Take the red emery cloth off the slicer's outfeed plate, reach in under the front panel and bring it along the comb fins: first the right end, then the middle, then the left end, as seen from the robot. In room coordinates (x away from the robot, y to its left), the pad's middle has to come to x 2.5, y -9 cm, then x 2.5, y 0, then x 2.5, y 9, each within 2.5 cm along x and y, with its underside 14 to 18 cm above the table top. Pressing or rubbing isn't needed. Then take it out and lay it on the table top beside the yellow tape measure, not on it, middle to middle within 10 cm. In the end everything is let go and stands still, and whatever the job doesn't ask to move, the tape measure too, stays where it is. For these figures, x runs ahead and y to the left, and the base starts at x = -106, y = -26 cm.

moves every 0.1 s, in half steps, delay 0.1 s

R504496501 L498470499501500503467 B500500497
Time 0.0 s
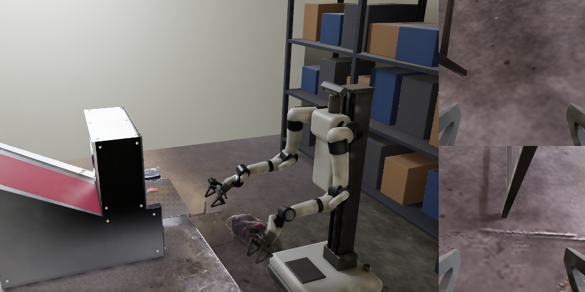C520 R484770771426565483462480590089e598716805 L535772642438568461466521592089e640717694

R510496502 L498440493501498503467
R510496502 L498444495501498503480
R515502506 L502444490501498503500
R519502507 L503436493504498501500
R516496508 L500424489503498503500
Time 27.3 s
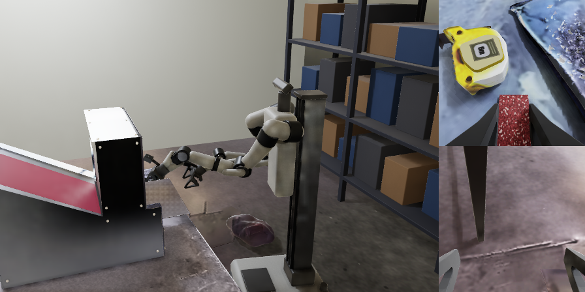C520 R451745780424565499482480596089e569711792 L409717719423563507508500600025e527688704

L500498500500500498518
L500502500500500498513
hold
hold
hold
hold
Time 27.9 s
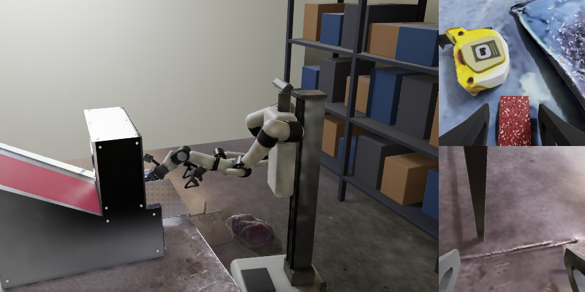C520 R451745780424565499482480596089e569711792 L409717719423563506508500600041e527688704

L508480501
L514458500
L529432498
L543428499
L551438498
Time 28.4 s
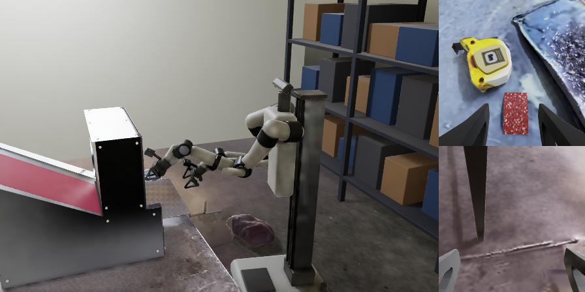C520 R451745780424565499482480596089e569711792 L414705718423563506508500600041e528689704

L551454496
L531474499
L512492502
L503504505
L503504505
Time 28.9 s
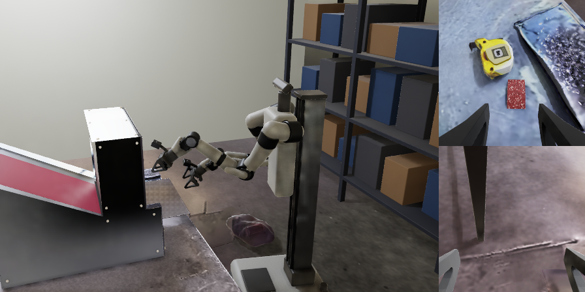C520 R451745780424565499482480596089e569711792 L420699717423563505507500600041e531692704

L503500505
L503500505
hold
hold
hold
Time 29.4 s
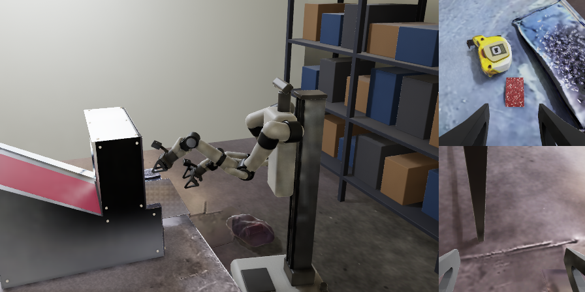C520 R451745780424565499482480596089e569711792 L421699717423564506508500600041e531692704

hold
hold
hold
hold
hold
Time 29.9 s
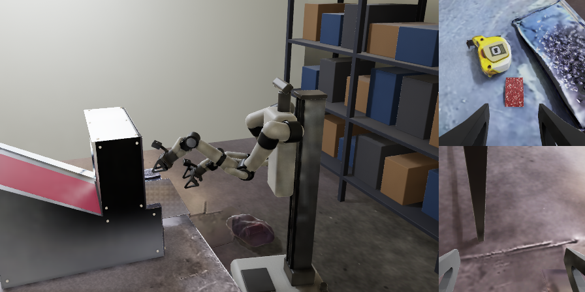C520 R451745780424565499482480596089e569711792 L421699717423564506508500600041e531692704

hold
hold
hold
hold
hold
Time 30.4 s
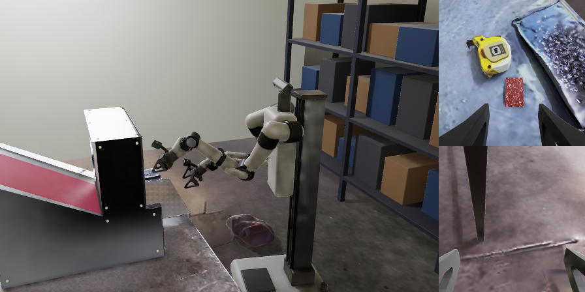C520 R451745780424565499482480596089e569711792 L421699717423564506508500600041e531692704

done
